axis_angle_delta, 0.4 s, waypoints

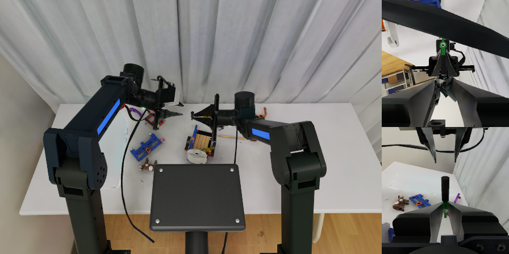R 466 6 195, 15 96 -22, 96 -9 27, 7. L 455 56 255, 11 -84 -54, 95 -7 29, 28. Camera 21 13 852, 52 1 -85, 2 -100 0

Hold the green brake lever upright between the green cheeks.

right position: -0.3 0.3 0.7; rotation: 0.40 -0.47 0.79 1.3; gripper: 0.0
left position: -0.3 -1.0 -0.4; rotation: -0.70 0.63 -0.34 2.4; gripper: 2.9
